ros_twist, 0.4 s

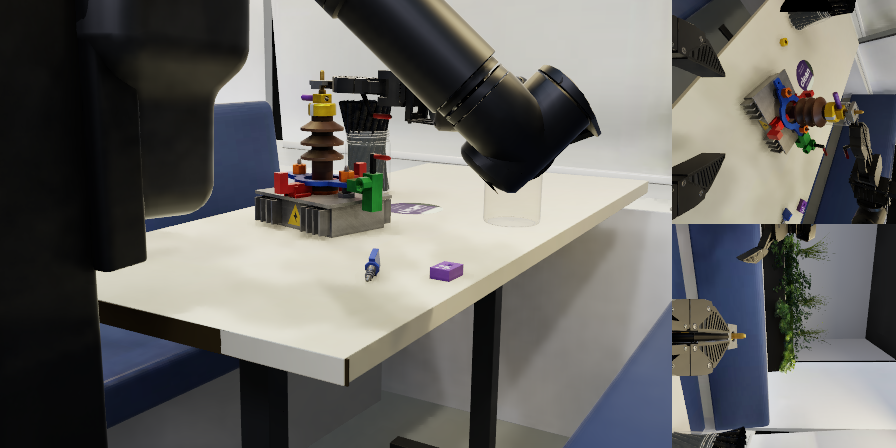R 474 25 251, 27 96 1, 96 -27 0, 8. L 313 301 202, 47 -64 -61, -80 -59 0, 84. Camera -680 -699 297, 83 53 -21, 54 -84 0

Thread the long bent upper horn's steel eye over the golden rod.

right_twist: {linear: {x: -0.001, y: 0.001, z: -0.018}, angular: {x: 0.00, y: 0.00, z: 0.00}}
right_gripper: {position: 0.000}
left_twist: {linear: {x: 0.000, y: 0.000, z: 0.000}, angular: {x: 0.00, y: 0.00, z: 0.00}}
left_gripper: {position: 0.085}
